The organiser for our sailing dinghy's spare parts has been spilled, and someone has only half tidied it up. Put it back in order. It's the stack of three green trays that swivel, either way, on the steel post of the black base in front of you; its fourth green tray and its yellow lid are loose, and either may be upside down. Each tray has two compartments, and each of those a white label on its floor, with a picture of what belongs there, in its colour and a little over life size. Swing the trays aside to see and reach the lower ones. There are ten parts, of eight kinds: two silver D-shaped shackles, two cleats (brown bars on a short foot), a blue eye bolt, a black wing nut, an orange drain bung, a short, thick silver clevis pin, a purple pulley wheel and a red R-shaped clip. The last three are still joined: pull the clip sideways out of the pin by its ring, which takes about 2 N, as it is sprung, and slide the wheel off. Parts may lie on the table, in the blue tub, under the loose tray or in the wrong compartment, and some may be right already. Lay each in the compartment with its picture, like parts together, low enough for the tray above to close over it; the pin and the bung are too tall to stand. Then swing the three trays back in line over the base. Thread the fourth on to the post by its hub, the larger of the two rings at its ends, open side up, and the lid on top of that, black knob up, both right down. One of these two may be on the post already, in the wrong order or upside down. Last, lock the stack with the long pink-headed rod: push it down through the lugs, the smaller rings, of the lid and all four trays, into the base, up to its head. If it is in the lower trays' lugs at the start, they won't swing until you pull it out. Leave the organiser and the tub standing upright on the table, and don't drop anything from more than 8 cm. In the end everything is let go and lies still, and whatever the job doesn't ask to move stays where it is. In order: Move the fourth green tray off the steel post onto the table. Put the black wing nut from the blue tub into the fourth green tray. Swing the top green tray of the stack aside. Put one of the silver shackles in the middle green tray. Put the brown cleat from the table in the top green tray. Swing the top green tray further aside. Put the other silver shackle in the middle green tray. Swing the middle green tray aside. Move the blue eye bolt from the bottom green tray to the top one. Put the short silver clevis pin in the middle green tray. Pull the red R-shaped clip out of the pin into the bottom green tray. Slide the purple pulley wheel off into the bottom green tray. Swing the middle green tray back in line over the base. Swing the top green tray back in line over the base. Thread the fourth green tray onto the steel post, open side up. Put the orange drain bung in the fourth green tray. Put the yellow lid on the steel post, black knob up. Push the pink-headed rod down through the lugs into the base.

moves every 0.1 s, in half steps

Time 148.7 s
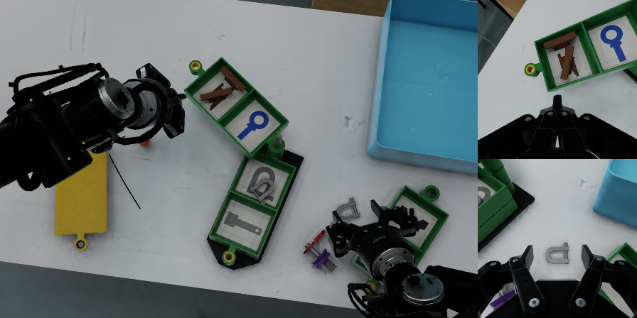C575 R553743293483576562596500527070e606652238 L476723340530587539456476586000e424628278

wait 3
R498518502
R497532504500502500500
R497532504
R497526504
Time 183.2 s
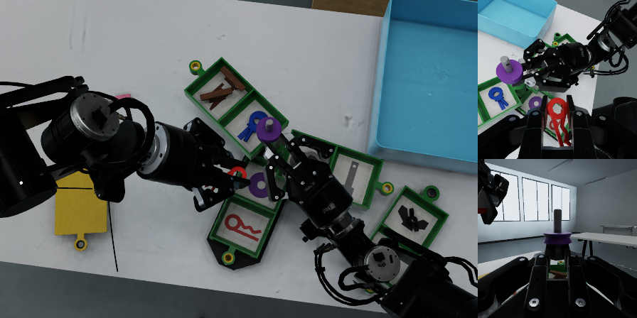C575 R512706318435481574575500566021e588678239 L504694296568573497484519597026e416613270

L497550478498504500490
L501562480500508498490
L500574472496508499490e501552520
L499550480e496540515
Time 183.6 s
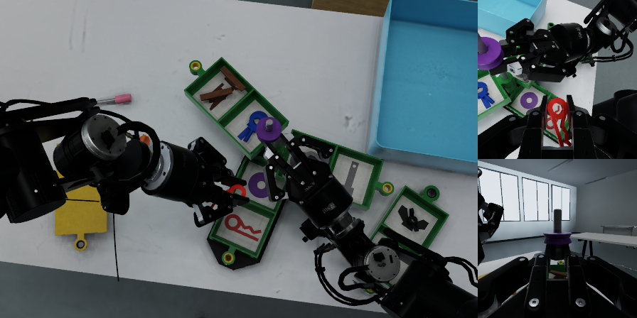C575 R512706318435481574575500566021e588678239 L504706292569572493489520597026e417620273

L502550486498504498490
L506562485500506498490
L505576479498506500490
L504552485
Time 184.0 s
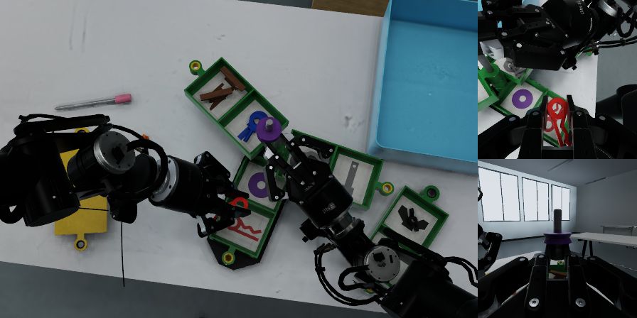C575 R512706318435481574575500566021e588678239 L505717289569571490493520598026e419628276

L504552487498504500490
L507564491500506498490
L506578483498508498490
L504554487
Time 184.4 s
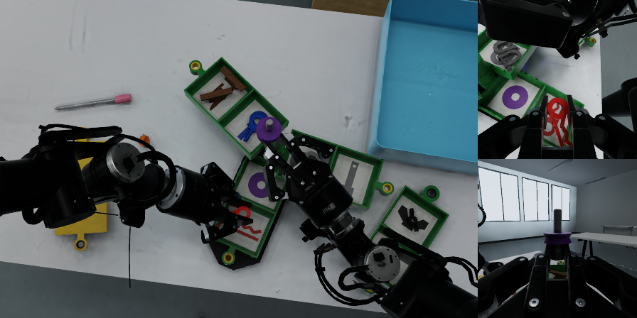C575 R512706318435481574575500566021e588678239 L506729288570570488497520598026e423637278

L507550489
L511552492498502500490e512550500
L509554489498504500490e512552500
L507542493
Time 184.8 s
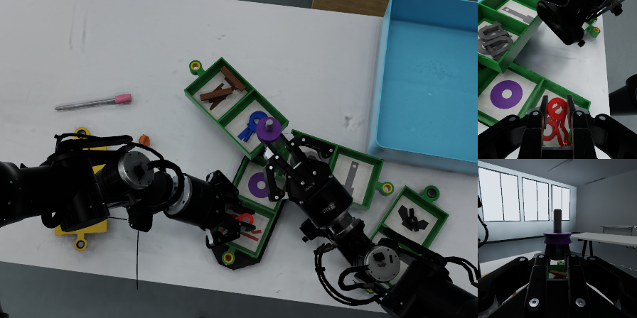C575 R512706318435481574575500566021e588678239 L508739287570570486499521598026e426645278

L505524493
L503520496
L504522497
L503522496
